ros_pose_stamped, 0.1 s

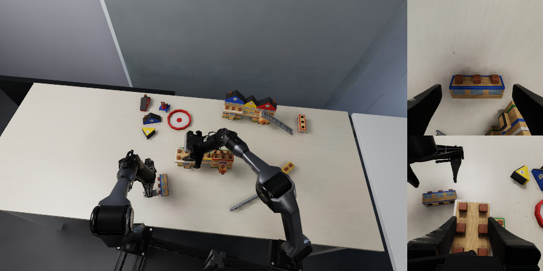R 328 140 147, -3 71 -70, 100 6 1, 45. L 214 266 64, 7 -25 -97, 97 26 0, 97. Camera -120 43 1056, 51 3 -86, 10 -99 3
right_pose: {position: {x: 0.3281, y: 0.1400, z: 0.1468}, orientation: {x: -0.631, y: -0.673, z: -0.270, w: 0.276}}
right_gripper: {position: 0.0450}
left_pose: {position: {x: 0.2141, y: 0.2655, z: 0.0641}, orientation: {x: 0.603, y: 0.787, z: -0.081, w: 0.104}}
left_gripper: {position: 0.0973}

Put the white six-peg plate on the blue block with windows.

right_pose: {position: {x: 0.3296, y: 0.1391, z: 0.1382}, orientation: {x: -0.636, y: -0.675, z: -0.262, w: 0.268}}
right_gripper: {position: 0.0343}
left_pose: {position: {x: 0.2141, y: 0.2656, z: 0.0641}, orientation: {x: 0.602, y: 0.788, z: -0.081, w: 0.104}}
left_gripper: {position: 0.0970}
